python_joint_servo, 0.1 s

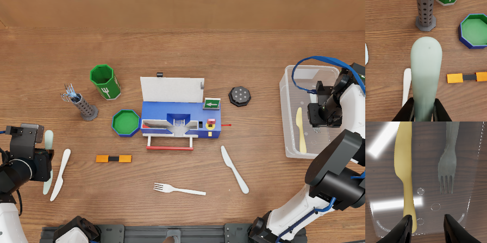R joints -29 114 91 -65 6 -26, 333 -457 84, -3 -10 -99, -5 -99 10, 29. L joints 36 52 57 -65 23 35, 212 323 212, 57 -6 -82, -9 -100 0, 17. Camera 53 -32 861, 35 1 -94, -1 -100 -1
right.servo_j([-0.500, 1.989, 1.593, -1.135, 0.100, -0.457])
right.gripper.move(0.029)
left.servo_j([0.634, 0.915, 0.998, -1.137, 0.393, 0.618])
left.gripper.move(0.017)

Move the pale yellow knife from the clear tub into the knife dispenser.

right.servo_j([-0.519, 1.924, 1.529, -1.157, 0.010, -0.482])
right.gripper.move(0.030)
left.gripper.move(0.010)
